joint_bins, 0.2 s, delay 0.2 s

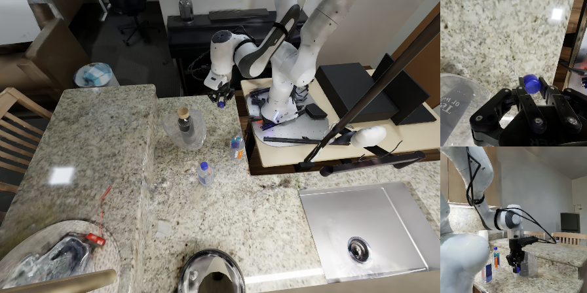R joints 18 -30 -12 -166 -9 137 -79, 39 -323 136, -1 1 -100, -7 100 1, 30. Camera 683 -424 823, -49 8 -87, 13 99 1

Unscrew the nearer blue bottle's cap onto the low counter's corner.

125 151 113 132 130 148 109 0
